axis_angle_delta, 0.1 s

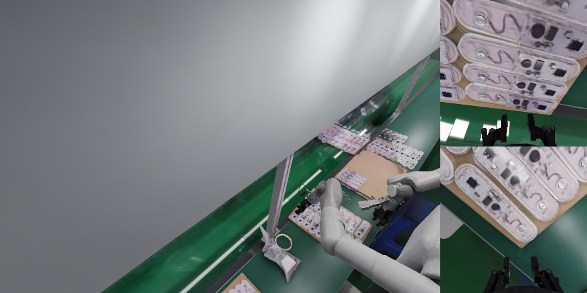R 185 -336 49, 0 0 -100, 73 -69 0, 31. L 516 -81 50, 35 4 -94, -25 97 -6, 30. Camera 223 781 1139, 59 -52 -62, -66 -75 0

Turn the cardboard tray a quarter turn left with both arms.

right position: 0.0 0.0 0.0; rotation: 0.22 0.82 -0.52 0.1; gripper: 3.1
left position: 1.9 4.7 0.4; rotation: -0.24 0.58 0.78 12.5; gripper: 3.1
